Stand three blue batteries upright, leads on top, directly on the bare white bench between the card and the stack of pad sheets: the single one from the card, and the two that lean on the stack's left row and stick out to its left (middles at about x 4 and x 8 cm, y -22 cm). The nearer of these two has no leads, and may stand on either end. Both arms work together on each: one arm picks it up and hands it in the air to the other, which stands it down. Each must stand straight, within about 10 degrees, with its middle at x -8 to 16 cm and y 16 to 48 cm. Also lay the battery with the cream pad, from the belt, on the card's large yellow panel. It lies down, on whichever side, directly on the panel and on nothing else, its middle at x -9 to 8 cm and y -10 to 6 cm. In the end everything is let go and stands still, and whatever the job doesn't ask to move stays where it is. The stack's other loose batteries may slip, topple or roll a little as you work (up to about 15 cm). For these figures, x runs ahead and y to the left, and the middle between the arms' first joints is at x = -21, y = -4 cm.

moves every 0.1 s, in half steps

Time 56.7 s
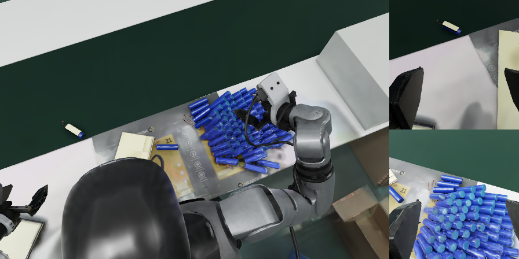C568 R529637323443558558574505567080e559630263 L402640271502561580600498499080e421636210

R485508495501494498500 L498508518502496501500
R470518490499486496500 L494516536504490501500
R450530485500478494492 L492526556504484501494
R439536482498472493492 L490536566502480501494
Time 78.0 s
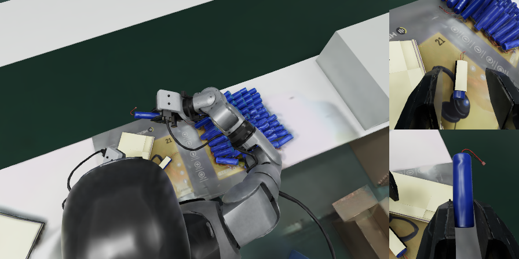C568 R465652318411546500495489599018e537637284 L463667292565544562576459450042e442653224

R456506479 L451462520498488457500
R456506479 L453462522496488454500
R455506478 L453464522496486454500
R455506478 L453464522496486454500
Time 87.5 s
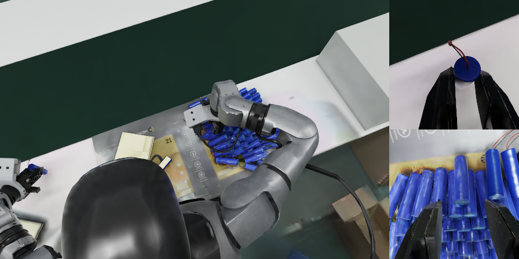C568 R510668317490599497473500596039e548613292 L382675289506567574600498494018e417637228

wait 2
R498516499499500497495 L500510500
R496534501499500496495 L500518500
R496550501499500496492 L500528500
R497554497499500496494 L506532502
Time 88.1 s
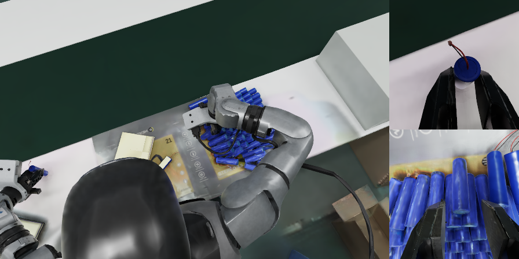C568 R510674317492600497473501596032e547616292 L382678289505568573600498494018e417637229

R499542497 L505526504
R499528497 L503520503
R499514497 L505512504
R499508497 L505508504
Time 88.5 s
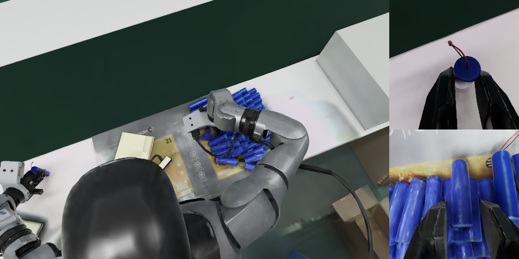C568 R510678317493600497474501596030e546618292 L381680289505567574600499494018e417637230

R497504497500498500470 L508508503499500497525
R497504495500498500470 L508508503499500497525
R497504495500498500482 L508508503499500497519
R497502495498500499483 L508506503
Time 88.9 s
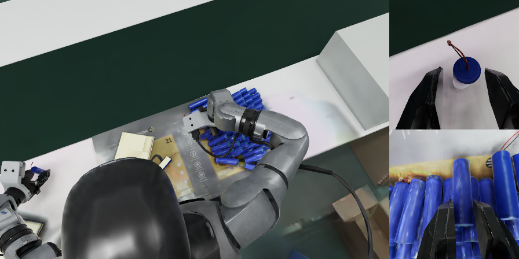C568 R510678317493600498473500596018e546618292 L382681289505567574600498494041e418638230

R497502497498500499483 L506504502
R497502497
R499502497
R489488494497500508490 L500486487
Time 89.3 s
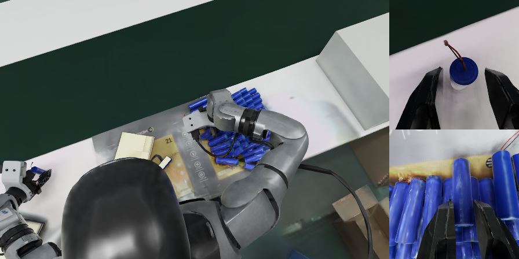C568 R510678317493600498474500596018e546618292 L382681289506568573600498494041e417637229

R479472493497500514490 L498470474501502498500
R457452490497502528490 L498434468505502485500
R444438496498504537490 L501408471510504470500
R430442495498504544490 L517408487513504460500
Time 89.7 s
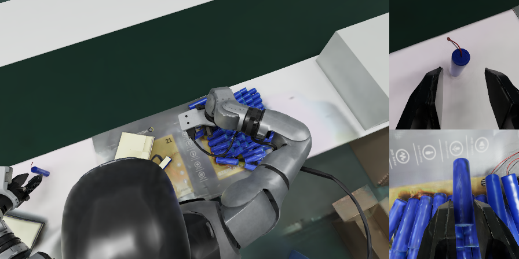C568 R502672315477597495474499597018e547618291 L382671283513566574599489492041e415635225

R421446497499504546490 L536426499513504454500
R443464500499504534490 L532452506511502466500
R442466497499504534490 L540458513511504468500
R435466499498504537490 L556462521512504464500
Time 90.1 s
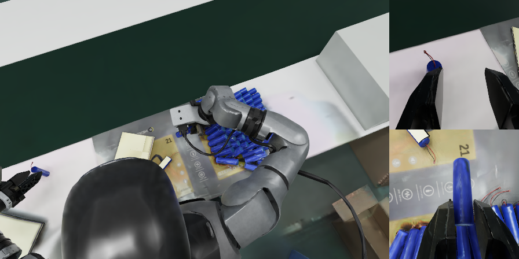C568 R491666314457590494478496597018e546620290 L389663284528558576594469489041e414633225

R446470499498502531490 L546468520510504472500
R447470501500502532490 L552472522510504470500
R444470502499504534490 L559474524510504465500
R450474498498504531490 L554474522510504470500
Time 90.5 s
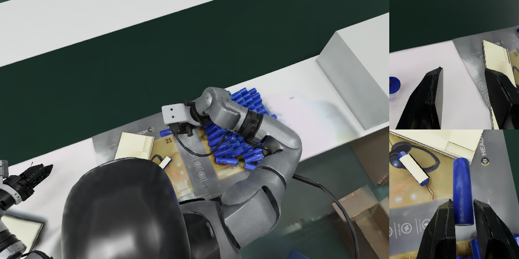C568 R480662313439579493480493598018e544626289 L400659289542547578585450484041e416635226

R449470500500504532490 L558474524511504468505
R443470500501504536490 L563472525511506466505
R446472499500502532490 L557476525510506470500e507510504
R447474501500504532490 L558476524508506469500
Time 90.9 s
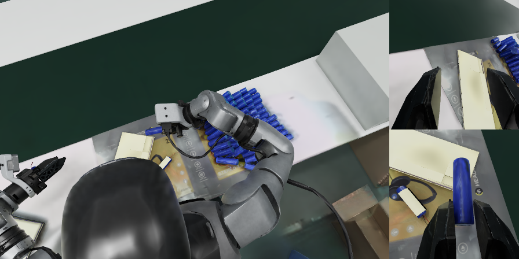C568 R472660312428569494484491598018e542630288 L409657292550537578576438480045e417637227

R443472500499504535490 L567476527510506465500
R448476497498502531490 L561480525508506469500
R448474499500502532490 L561478525511506468500
R441474499501504536490 L565478526511506466500
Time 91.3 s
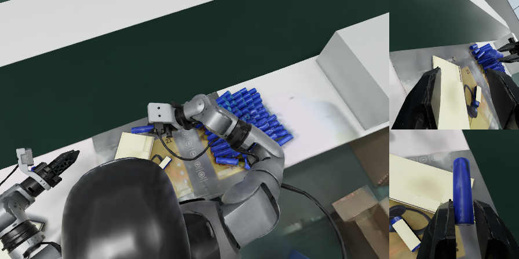C568 R462657311416554494487490599018e538634286 L420655297559523578563426475045e420641230

R446476497499502534490 L560480522510504470500
R454478499501502530490 L552480520509504473500
R460480501502502526490 L546482520508504475500
R459482497500502525490 L548484520508506475500
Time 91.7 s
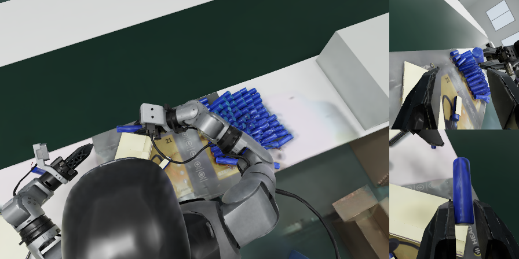C568 R454655311408539496491490599018e533639284 L430653300563510577549418471045e425645232

R466484499501502522490 L539486515507504479500
R477486499501500515490 L527488509504504487500
R482488498501500511490 L523488508504502487505
R482488496501500511490 L520488509506502489505
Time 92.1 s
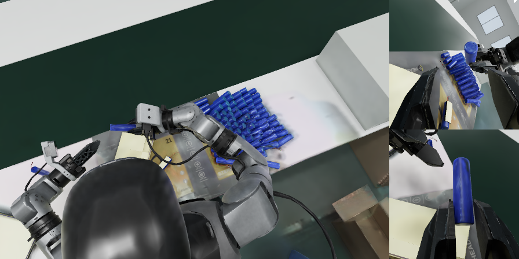C568 R450654311405532497494490599018e530641283 L434652302564504577542415469048e428647234

R483488494501498511490 L520486509506502489500
R483488494503498511490 L519488506505504491500
R485490495501498509490 L519488506505504491500
R483488494501498511490 L519490506506504489500
